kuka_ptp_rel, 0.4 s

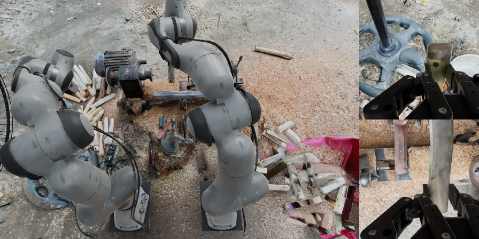R joints 20 27 -3 -80 9 102 16, 635 7 379, -10 10 -99, 1 100 10, 32. L joints 41 11 -14 -119 48 109 50, 396 616 323, -43 53 -73, 74 67 6, 25. Camera -35 -33 1245, 38 0 -92, -1 -100 -1

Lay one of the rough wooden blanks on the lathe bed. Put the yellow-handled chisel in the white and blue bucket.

R: PTP_REL {A1 1.05, A2 4.27, A3 0.67, A4 -0.84, A5 0.13, A6 5.44, A7 0.93}
R: GRIP(0.4)
L: PTP_REL {A1 -1.16, A2 7.50, A3 1.98, A4 7.37, A5 10.30, A6 -1.95, A7 2.03}
L: GRIP(0.3)
